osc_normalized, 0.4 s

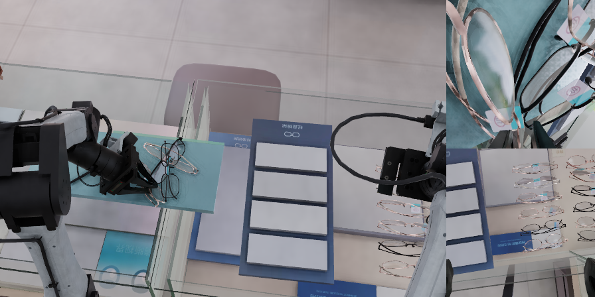R 270 -279 308, 47 -2 -88, -3 -100 1, 98. L 301 198 42, 9 -69 -72, 42 -63 66, 16. Camera -155 -65 976, 52 12 -84, 22 -98 0

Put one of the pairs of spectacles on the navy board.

[0.000, 0.000, 0.000, 0.000, 0.000, 0.000, -1.00, 0.002, -0.002, -0.004, -0.009, 0.004, 0.008, 0.68]
